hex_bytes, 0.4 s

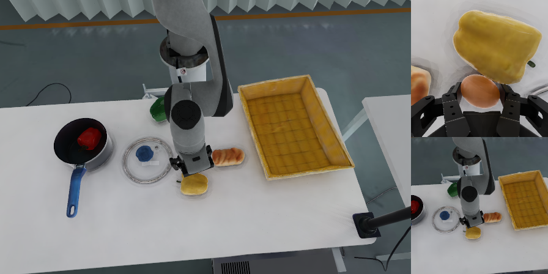R -47 851 332, -1 100 0, -94 0 -35, 52. Camera 882, 0 89 46, 100 0 0

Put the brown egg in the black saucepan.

7A58A7685800800800DCD
